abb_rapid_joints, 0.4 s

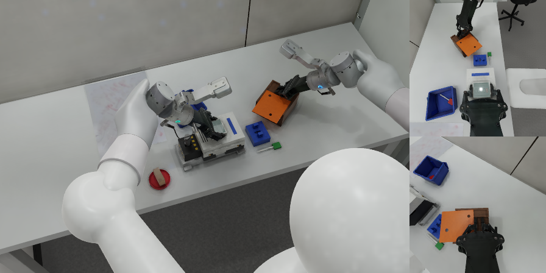R joints 79 39 -99 -50 71 27 30, 658 -230 71, 49 42 -76, 65 -76 0, 12. L joints -90 19 112 -51 -63 11 -56, 556 16 115, 4 -64 -77, -100 -7 0, 52. Camera -76 235 1119, 51 -15 -84, -28 -96 0
T_ROB_R: MoveAbsJ [79.1,38.7,-98.7,-50.0,71.0,26.7,30.4], vmax, fine, tool0;
T_ROB_R: g_MoveTo 12.5;
T_ROB_L: MoveAbsJ [-90.3,18.7,112.1,-50.7,-63.3,11.5,-56.2], vmax, fine, tool0;
T_ROB_L: g_MoveTo 51.9;

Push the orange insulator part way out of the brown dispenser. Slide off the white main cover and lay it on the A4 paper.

T_ROB_R: MoveAbsJ [79.2,38.8,-98.7,-50.1,71.0,27.0,30.2], vmax, fine, tool0;
T_ROB_R: g_MoveTo 12.4;
T_ROB_L: g_MoveTo 11.5;
